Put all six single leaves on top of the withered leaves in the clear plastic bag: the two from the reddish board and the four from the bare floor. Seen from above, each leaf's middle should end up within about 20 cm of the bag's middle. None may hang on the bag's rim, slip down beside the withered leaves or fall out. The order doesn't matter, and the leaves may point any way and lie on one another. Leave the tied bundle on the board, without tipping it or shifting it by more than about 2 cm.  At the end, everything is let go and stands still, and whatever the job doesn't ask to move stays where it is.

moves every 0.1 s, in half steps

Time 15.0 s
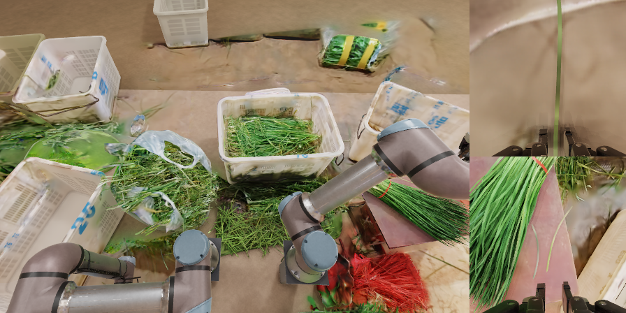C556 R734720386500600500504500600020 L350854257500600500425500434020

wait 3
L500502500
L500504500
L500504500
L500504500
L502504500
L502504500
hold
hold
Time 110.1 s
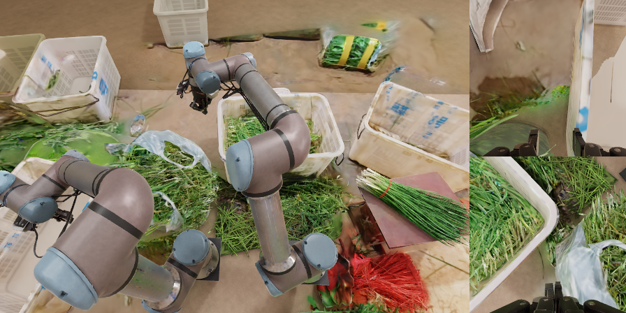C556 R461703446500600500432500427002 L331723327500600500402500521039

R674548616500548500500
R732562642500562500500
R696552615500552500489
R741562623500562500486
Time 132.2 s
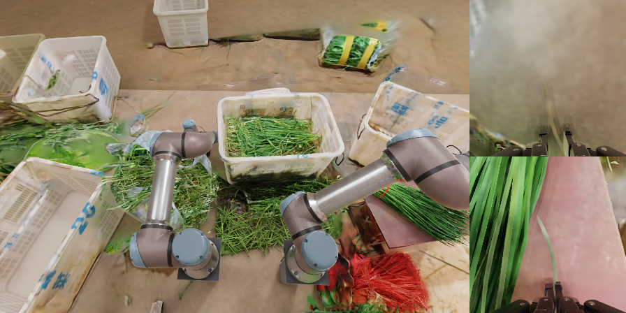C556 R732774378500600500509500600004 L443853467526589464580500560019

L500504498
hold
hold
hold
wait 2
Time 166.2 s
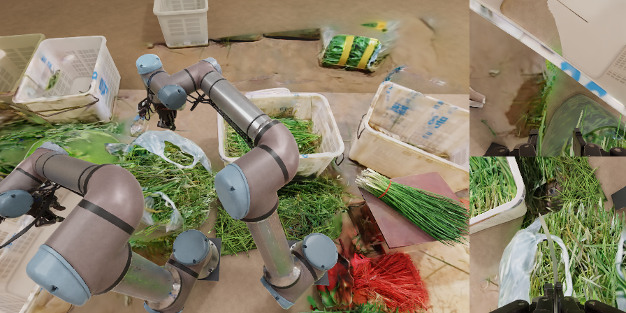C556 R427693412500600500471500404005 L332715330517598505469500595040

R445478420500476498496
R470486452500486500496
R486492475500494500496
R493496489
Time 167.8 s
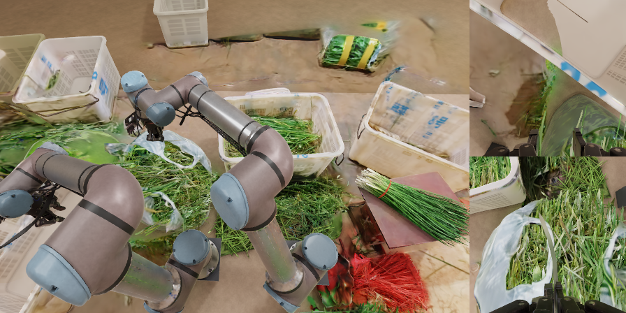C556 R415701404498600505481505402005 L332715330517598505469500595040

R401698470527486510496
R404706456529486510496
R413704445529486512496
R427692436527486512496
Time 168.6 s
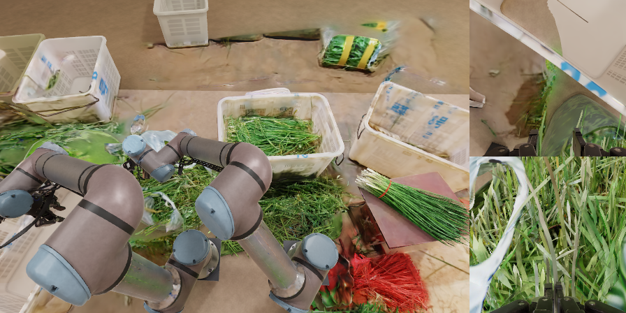C556 R397743392488596525490524403005 L332715330517598505469500595040

R490540481506498502496
R495522490
R498512496
R500508498
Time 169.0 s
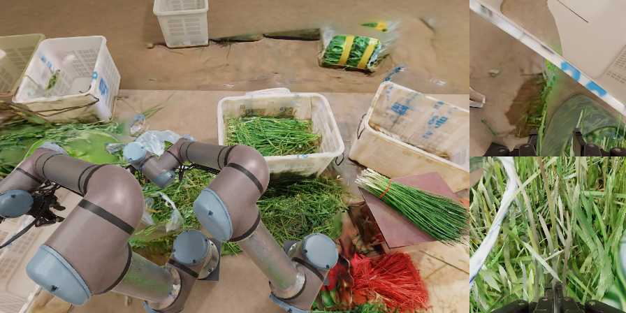C556 R397746390487596526491525404005 L332715330517598505469500595040

R500506500
R500504500
hold
hold
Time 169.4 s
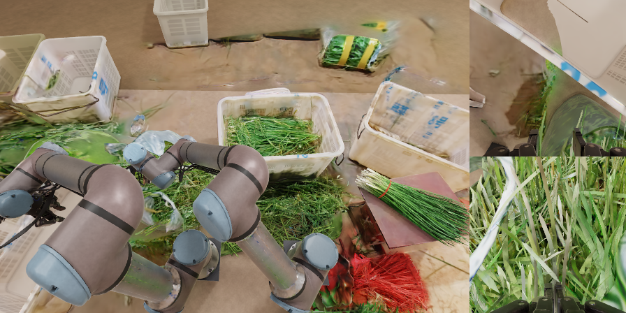C556 R397747390487596527491526404005 L332715330517598505469500595040

hold
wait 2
R500502500498500500536
R500504500498500500536
R500504500498500500536
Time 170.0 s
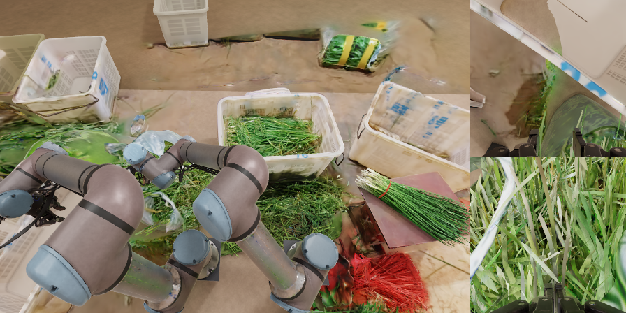C556 R397747390487596526491525404012 L332715330517598505469500595040

R500502502500500500536
R500500502500500502522
R500500502500500502506
hold
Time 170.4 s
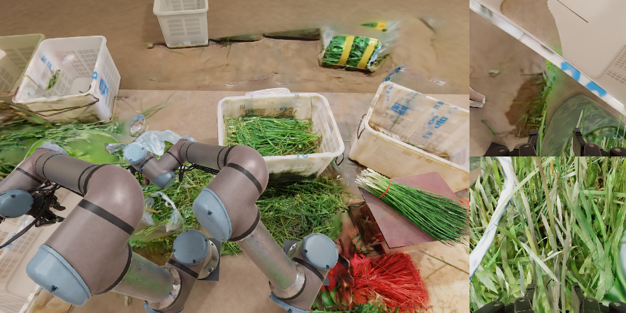C556 R397747390487596526491525404041 L332715330517598505469500595040

hold
hold
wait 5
R502494504
R509480513496502496500
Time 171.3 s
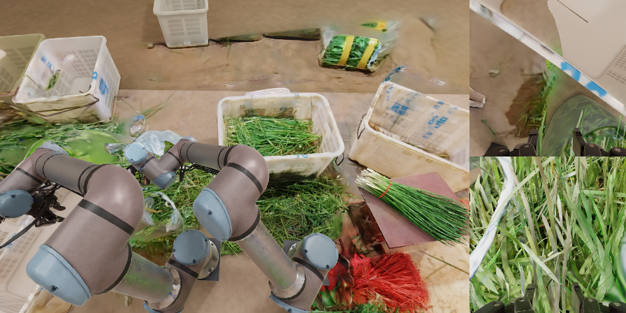C556 R397747390486596526490525404041 L332715330517598505469500595040

R522458528491504493500
R538430543485508491500
R553402556479510490500
R571378560475512488500
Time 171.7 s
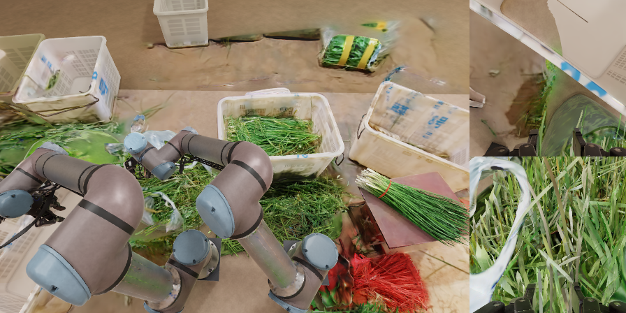C556 R401740395490597521489520403041 L332715330517598505469500595040

R585360561471514486500
R595348557469516486500
R600346546469516488500
R597354536471514490500
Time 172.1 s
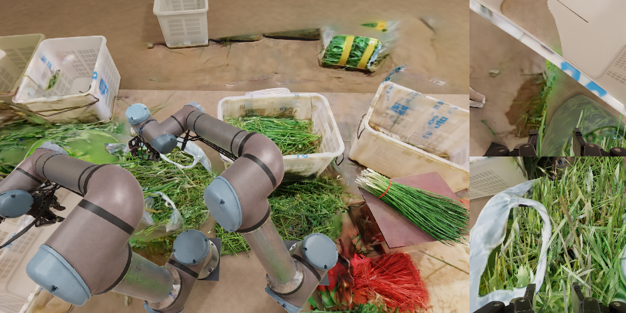C556 R411723402497600509483509402041 L332715330517598505469500595040

R588372525475512492500
R567402515481510493500
R545434508488506497500
R526460504494504498500
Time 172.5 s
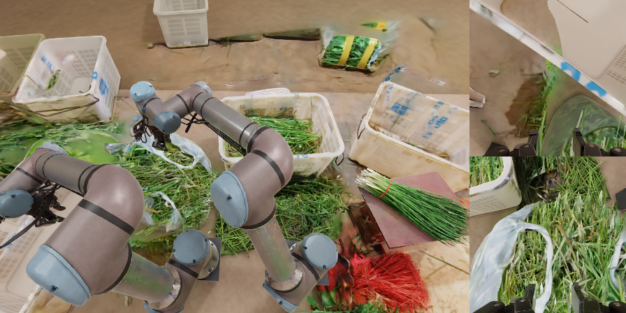C556 R420710404500600501479501402041 L332715330517598505469500595040

R514480503
R506490502
R502494502
hold
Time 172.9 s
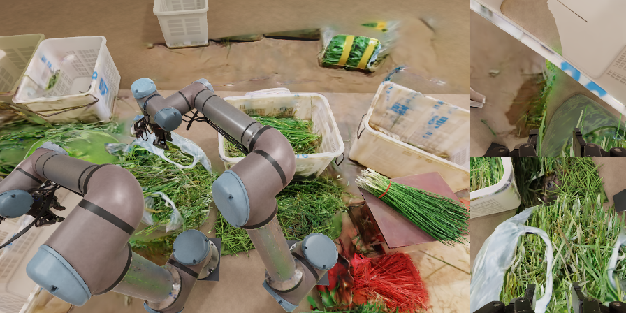C556 R421708404500600500479500402041 L332715330517598505469500595040

hold
hold
hold
hold
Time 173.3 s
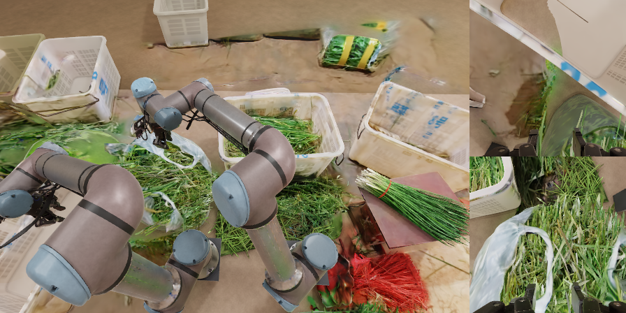C556 R421708404500600500479500402041 L332715330517598505469500595040

hold
hold
hold
hold
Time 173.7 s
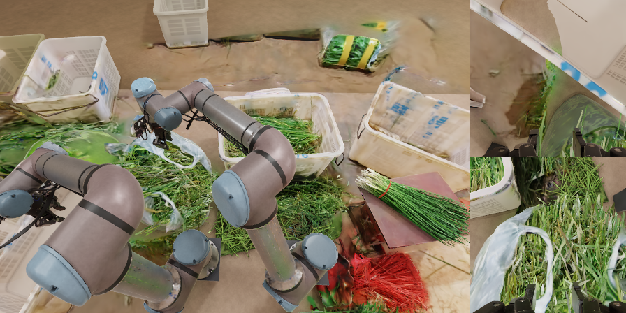C556 R421708405500600500479500402041 L332715330517598505469500595040

hold
hold
hold
hold
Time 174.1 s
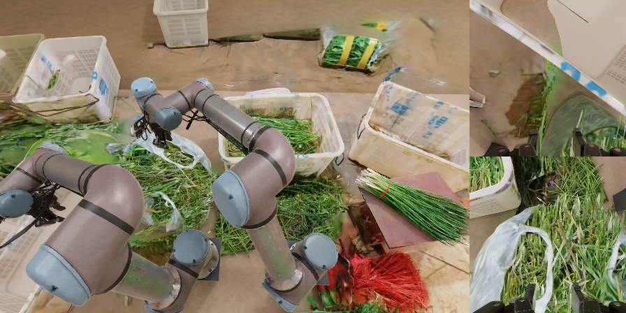C556 R421708405500600500479500402041 L332715330517598505469500595040

hold
hold
hold
hold
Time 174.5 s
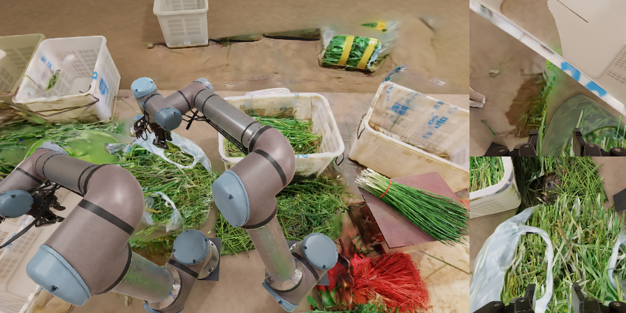C556 R421708405500600500479500402041 L332715330517598505469500595040

done
